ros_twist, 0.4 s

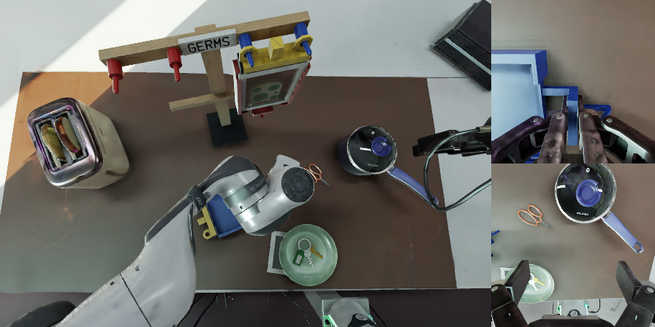R 555 -386 369, 1 -5 -100, -1 -100 5, 88. L 487 -85 23, -1 6 -100, 39 -92 -6, 12. Camera 470 4 763, 15 -2 -99, 0 -100 2

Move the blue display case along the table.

right_twist: {linear: {x: 0.000, y: 0.000, z: 0.000}, angular: {x: 0.00, y: 0.00, z: 0.00}}
right_gripper: {position: 0.089}
left_twist: {linear: {x: 0.002, y: 0.000, z: -0.002}, angular: {x: 0.00, y: -0.01, z: 0.00}}
left_gripper: {position: 0.003}
